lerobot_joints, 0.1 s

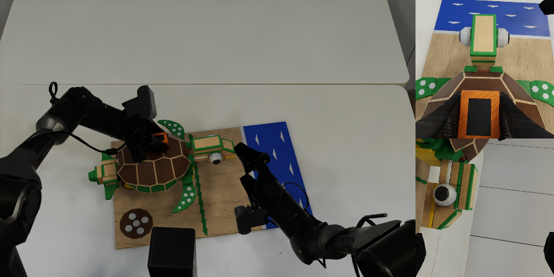R joints 34 94 -25 0 -56 -95, 328 -75 186, 80 58 -14, 6 15 99, 98. L joints -10 103 -77 -49 58 89, 382 102 183, 17 -68 -71, -97 -25 0, 28. Camera -239 -34 1082, 58 3 -82, 6 -100 0
{"right_j1.pos": 34.1, "right_j2.pos": 93.7, "right_j3.pos": -24.7, "right_j4.pos": -0.2, "right_j5.pos": -56.0, "right_j6.pos": -95.0, "right_grip.pos": 99, "left_j1.pos": -10.2, "left_j2.pos": 103.3, "left_j3.pos": -77.5, "left_j4.pos": -48.7, "left_j5.pos": 57.9, "left_j6.pos": 89.3, "left_grip.pos": 28}

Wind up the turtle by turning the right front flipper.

{"right_j1.pos": 29.9, "right_j2.pos": 86.3, "right_j3.pos": -25.3, "right_j4.pos": -0.7, "right_j5.pos": -48.6, "right_j6.pos": -87.9, "right_grip.pos": 100, "left_j1.pos": -9.5, "left_j2.pos": 105.0, "left_j3.pos": -75.2, "left_j4.pos": -50.4, "left_j5.pos": 57.6, "left_j6.pos": 95.0, "left_grip.pos": 0}
